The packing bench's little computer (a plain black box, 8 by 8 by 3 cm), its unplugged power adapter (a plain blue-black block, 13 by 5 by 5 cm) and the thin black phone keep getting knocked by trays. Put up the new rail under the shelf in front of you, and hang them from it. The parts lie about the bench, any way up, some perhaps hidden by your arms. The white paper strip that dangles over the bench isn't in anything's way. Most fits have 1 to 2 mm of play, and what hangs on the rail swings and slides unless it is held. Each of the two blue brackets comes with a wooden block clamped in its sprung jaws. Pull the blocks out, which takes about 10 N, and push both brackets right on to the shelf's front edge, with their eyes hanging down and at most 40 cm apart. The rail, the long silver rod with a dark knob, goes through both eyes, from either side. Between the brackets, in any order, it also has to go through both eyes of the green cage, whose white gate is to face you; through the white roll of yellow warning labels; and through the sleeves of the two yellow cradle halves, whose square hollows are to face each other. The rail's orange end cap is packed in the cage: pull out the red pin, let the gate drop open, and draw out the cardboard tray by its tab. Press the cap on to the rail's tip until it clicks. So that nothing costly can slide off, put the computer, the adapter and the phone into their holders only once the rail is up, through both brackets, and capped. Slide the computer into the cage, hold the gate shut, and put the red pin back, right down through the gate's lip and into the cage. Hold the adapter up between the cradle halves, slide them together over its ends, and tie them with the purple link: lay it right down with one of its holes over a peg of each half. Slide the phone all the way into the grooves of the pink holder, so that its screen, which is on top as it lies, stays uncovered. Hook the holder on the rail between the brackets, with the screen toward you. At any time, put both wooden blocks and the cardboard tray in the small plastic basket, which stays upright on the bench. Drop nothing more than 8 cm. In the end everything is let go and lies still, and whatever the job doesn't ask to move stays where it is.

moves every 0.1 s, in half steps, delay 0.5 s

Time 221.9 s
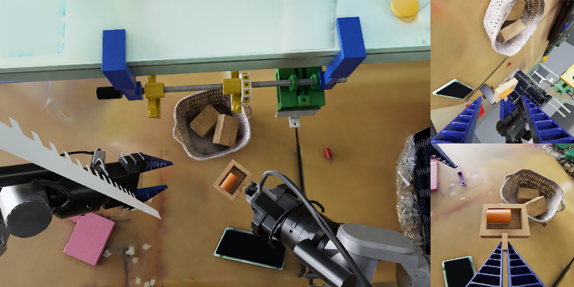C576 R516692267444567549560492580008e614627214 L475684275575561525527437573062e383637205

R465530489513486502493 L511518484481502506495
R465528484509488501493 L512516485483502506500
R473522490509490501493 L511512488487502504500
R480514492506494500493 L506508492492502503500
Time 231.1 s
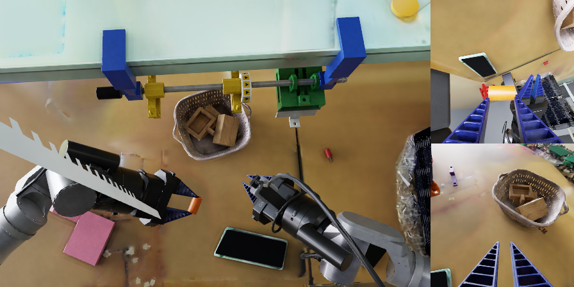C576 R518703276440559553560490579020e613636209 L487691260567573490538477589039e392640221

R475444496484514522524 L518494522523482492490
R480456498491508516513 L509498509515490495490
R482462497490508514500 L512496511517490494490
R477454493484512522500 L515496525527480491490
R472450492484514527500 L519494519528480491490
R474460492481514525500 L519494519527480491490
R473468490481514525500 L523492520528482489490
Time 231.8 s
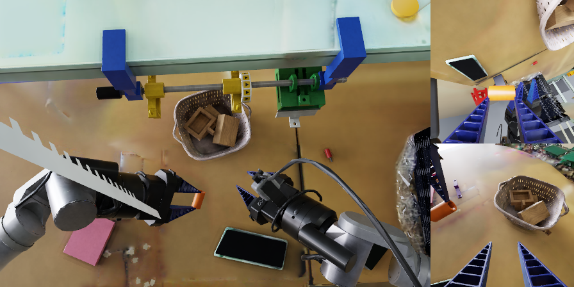C576 R515696276437557553565502576043e614634209 L490690262570572502531467589039e390640218

R476474491484514527500 L523494518528482489490
R485488492491508516500 L513498508515488493490
R495498497 L511496507511490494490
L510494518517486494490
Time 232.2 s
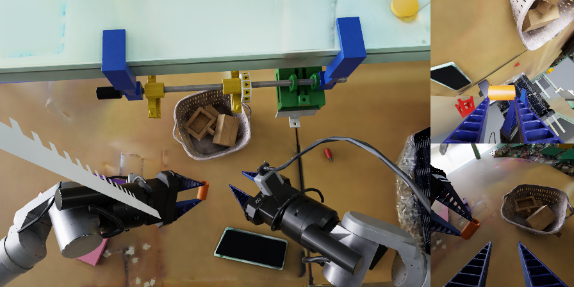C576 R510687274433553552570521568043e614634208 L493689268572565525517449584039e388643211

L514496510516488492490
L508500504509494495490
L506500504505494496490
L505498509508492497490
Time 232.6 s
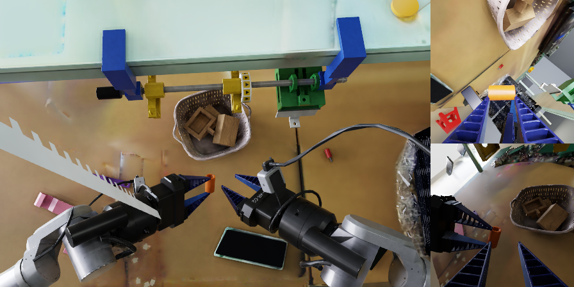C576 R506683273430548553571537560043e613637206 L496688271571555543505435576039e391651203

L506500506509494497490
L504500507509494495490
L504504507507492496490
L504504505508494497490
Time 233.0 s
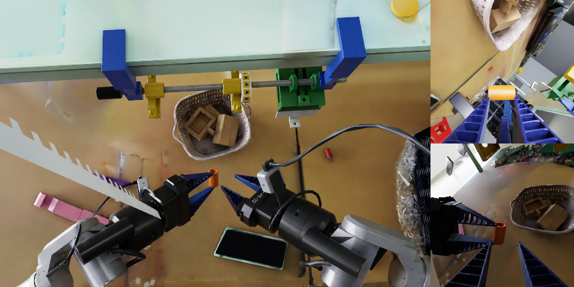C576 R506683273430548553571537560043e613637206 L499687274570548553497427569039e395658196

L503504503
L500506500
L500504500
hold
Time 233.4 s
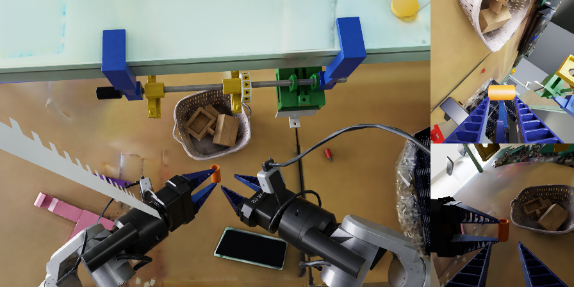C576 R506683273430548553571537560043e613637206 L500686276568542560492423563039e399662192

hold
L499504498
L499504498
hold
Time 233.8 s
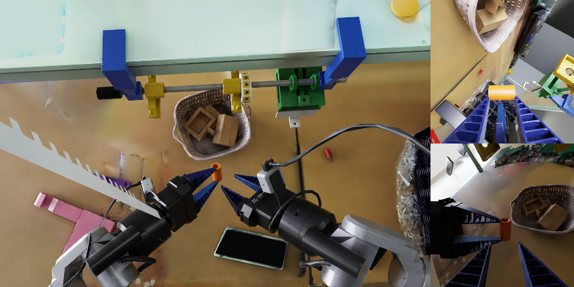C576 R506683273430548553571537560043e613638207 L500686276568539562490421561039e401664189

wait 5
R480514515
R461526530498498501500
R473518522
R484514516
R478514516
R485508511500500500460
R495502504500500500460
R500500500500500500472
R500500500500500500479
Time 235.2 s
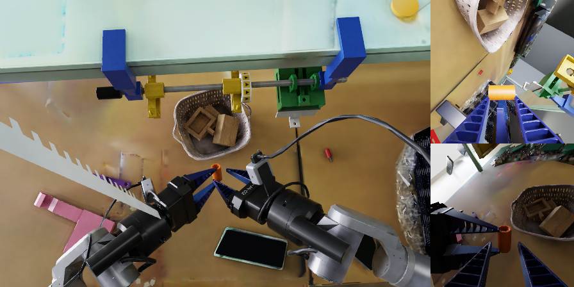C576 R502687277430548552570538560043e609642211 L500687276568539562490421561039e401664189

R500500500500500500479
R500500500500500500479
L500500500500498500518
L500500500500498500518
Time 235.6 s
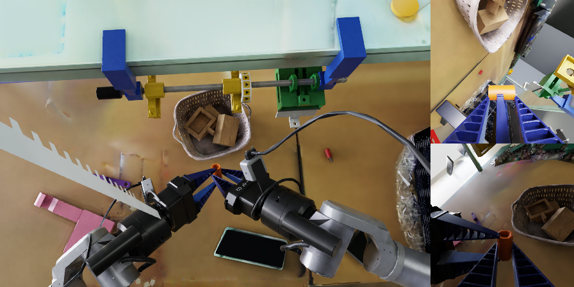C576 R499688279429548552570538560022e606644213 L500687276568539562490421561039e401664189

L500498500500500500515
hold
hold
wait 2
L489492491
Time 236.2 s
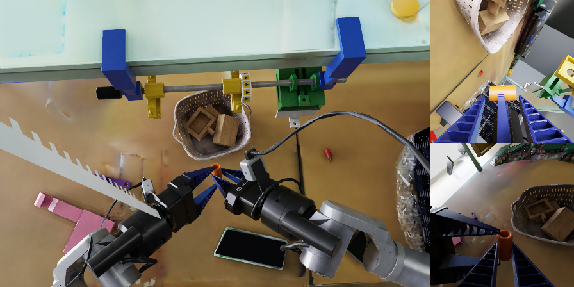C576 R499688279429548552570538560022e606644213 L500687276567540563490421561055e402664189

L480488484
L479488482
L485490486
L488492489
L491494491
L491494492
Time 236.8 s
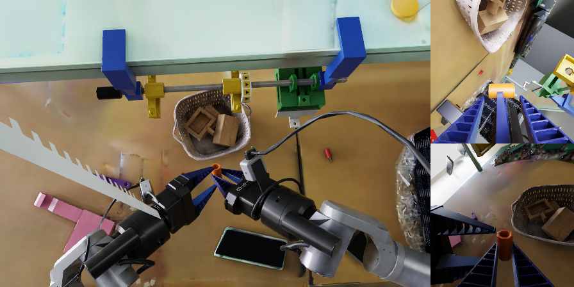C576 R499688279429548552570538560022e606644213 L499686275567540562490421561056e400663188

L491494492
L492494494
L494496494
L494496494
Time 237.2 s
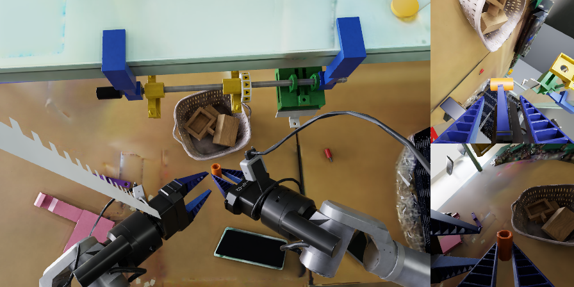C576 R499688279429548552570538560022e606644213 L496684272567540562490421561056e397660185

L494498496
hold
hold
hold
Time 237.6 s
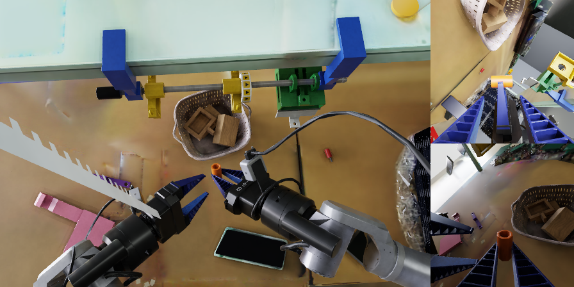C576 R499688279430548552570538560022e606644213 L494683271567540562490421561056e396659184

hold
R527506493506500492490 L475492513501494508460
R554512484511502482490 L448484526501490516460
R565516480512502479490 L437478534504490518460
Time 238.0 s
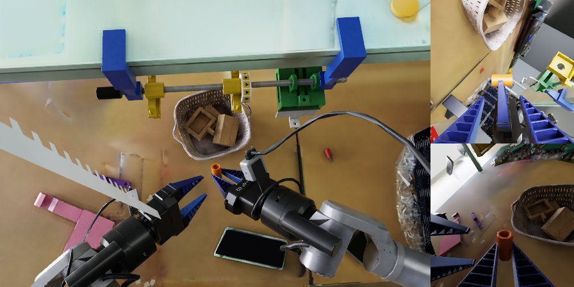C576 R499688279429548552570538560022e606644213 L494683270567540562490421561056e395658183

R541508484506500487490 L459484522502494512477
R542508486506502487490 L461486521501494510494
R556508485511502482490 L447484530502490512500
R565516480512502479490 L439482537505490515500
R542508486508500487490 L460486524503494509500
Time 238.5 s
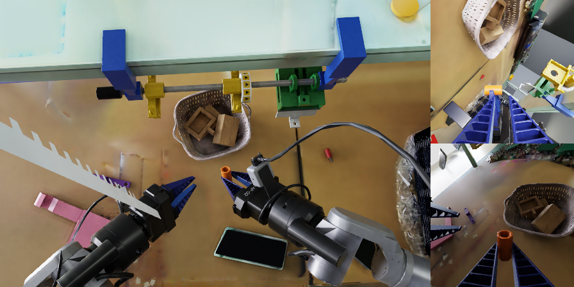C576 R505690277433551554573531561022e609642210 L488682273562543565492421560023e394657183

R541510484506500487490 L460488524503492508500
R556510485513502481490e515486457 L448486532501490510500
R563514481512502479490e513484451 L439486537501490510500
R542508486506502487490 L456490527503494508500
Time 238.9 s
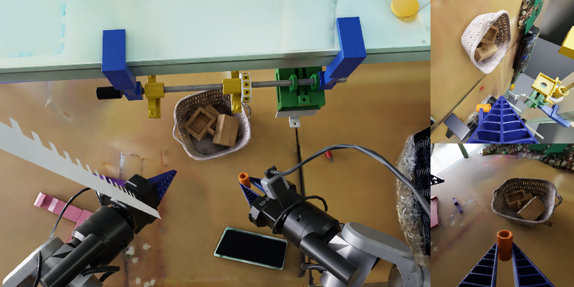C576 R517693274441555559577515562022e614638202 L476678279553549570497419559000e389652185

R539506496508500485490 L456492527503492508500
R550504498510500480490 L444488535503490508500e493488504
R558506497510502480490 L435486540501490508500
R537504498508500487490 L454492528500492506500
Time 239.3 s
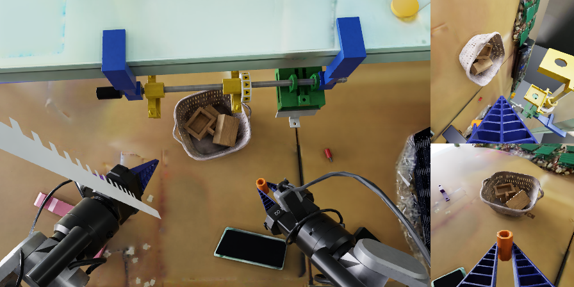C576 R528695271449558564579501562022e617634195 L466675285546551573499418558000e386648187

R534500506508500485490 L458488531503490508500
R543496515510500480490 L449482538503488509500
R548496518512498479490 L441476545503488509500
R534498512508498487490 L460486532502492506500
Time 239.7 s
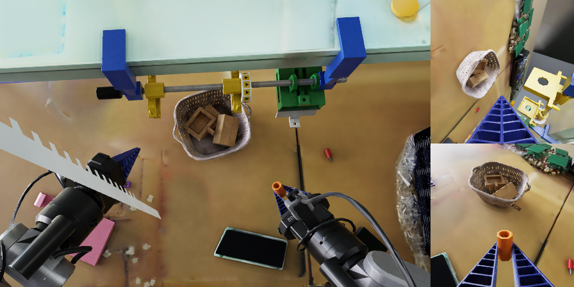C576 R538697270457559568578487561022e619630190 L456673291539552576500417556000e384644188

R532496521508500485490 L470478535504488507500e506510525
R539490534510498480490 L471464546503484509500e512514542
R543488540511498477490 L473454551504482507500
R528492527508500485490 L482470535504490505500
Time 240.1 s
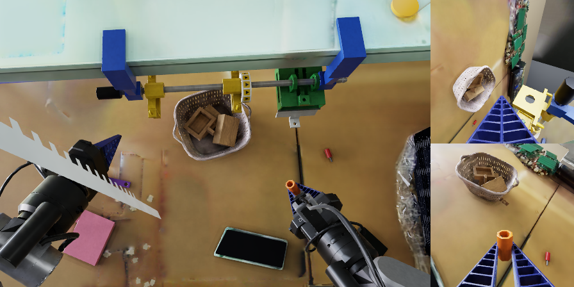C576 R547697271464560572575473560022e620627188 L447669298530553579501417555000e382641191

R523490532506498485490 L496470531504490505500
R528484547508496478490 L497460541504482507500
R534478558511498477490e497506522 L506446549506482506500
R521486537508500487490e497510511 L507464534503490503500
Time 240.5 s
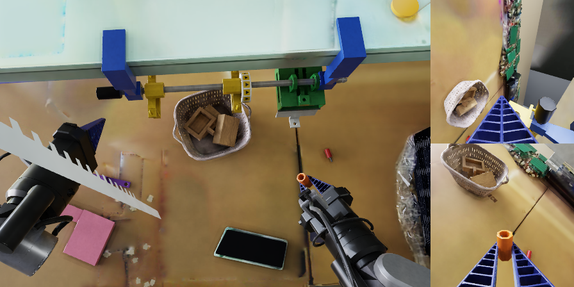C576 R553696275470559575571462559022e621625188 L440665305521553582501416554000e383641196

R522482541506498485490 L504486513
R525476555508496478490
R530470566511496475490 L498504501
R516484537506498487490 L498504501
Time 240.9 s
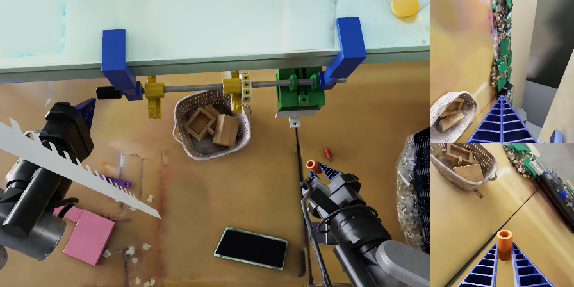C576 R559694283476559577564450558022e621623192 L438657313509551586499414551000e386642207

R518478536506498485490 L498504501
R522470547508496478490 L498504501
R525460557511494477490 L498504501
R521456550509494476490
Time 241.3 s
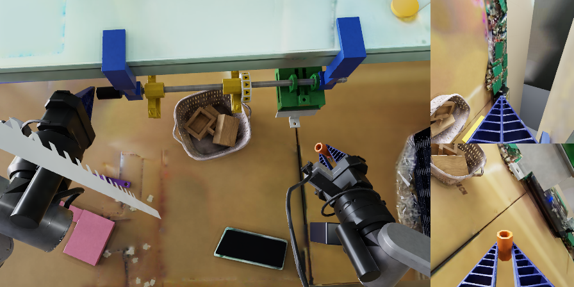C576 R565689294483557580553437556022e620623198 L439652317505549587498413549000e388641213

R520448546506494475490
R516446543507492477490
R514440535506492479490
R509436527504490480490
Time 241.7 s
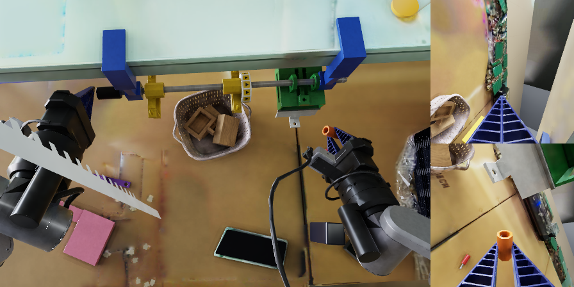C576 R569683303488555583543427554022e619622203 L438652317505549587498413549000e388641213

R506432525506490479490
R504454518504494486490e499488504
R503462514503496489490e499492504
R504462511503496489490
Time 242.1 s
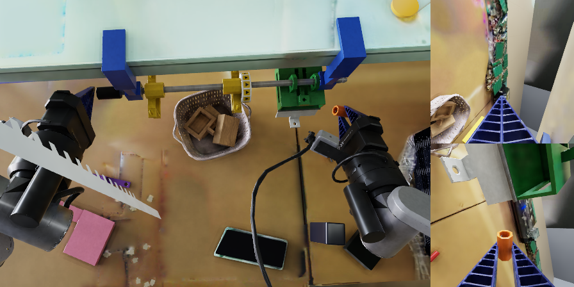C576 R572673312493552585526419552022e619618208 L438652317505549587498413549000e388641213

R504460513503496489490
R503470509501496491490
R503474509502496493490
R503480508503498495490
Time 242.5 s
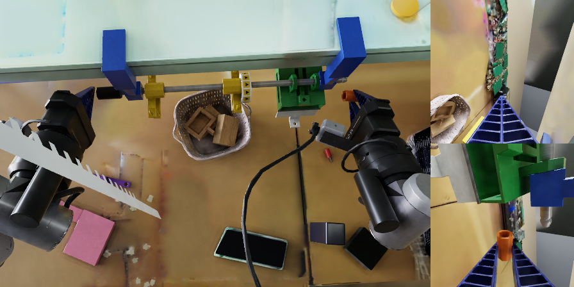C576 R573663316494551586513415552022e619612209 L438652317505549587498413549000e388641213

R502484506503498497490
R501488504501498496490
R502486506
R502486506501500497490
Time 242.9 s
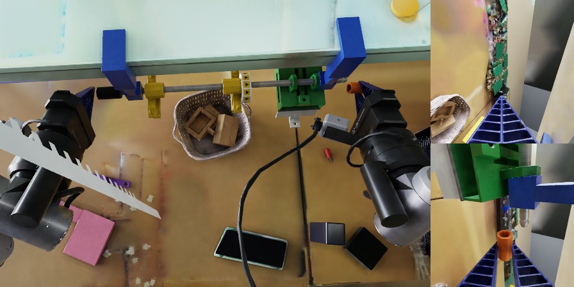C576 R574656318495551586504414551022e619609210 L438652317505549587498413550000e388641213

R504488505503500497490
R501488504501498496490
R501492502
R501494504
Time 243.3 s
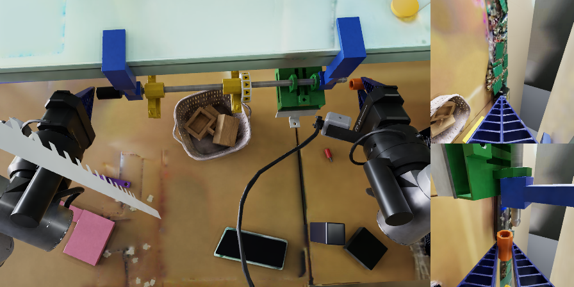C576 R574653319495551586501414551022e618608211 L438652317505549587498413550000e388641213

hold
hold
hold
hold
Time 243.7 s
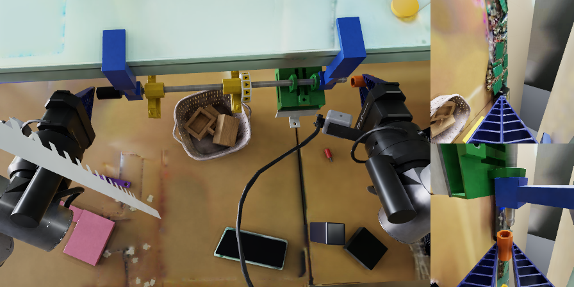C576 R574651319495551586499414551022e618607211 L438652317505549587498413550000e388641213

R496498499502502499490 L506500500
R492496501 L511500501
R485494499504500501490 L515496501
R487492498 L517496501
R491498497 L513496500
R496498499 L506496500
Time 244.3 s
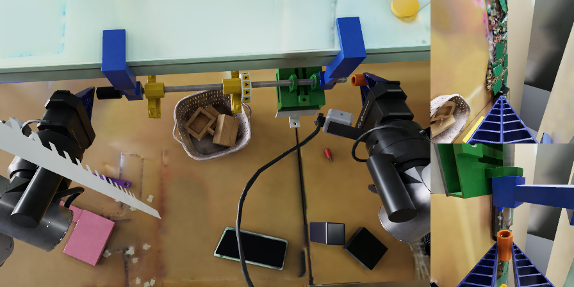C576 R574651320496550586499414550022e618607211 L438652317505550587498413550000e388642213

R489500499 L503496501
R483500499 L503496501
R481498500 L503496501
R480498498 L503496501
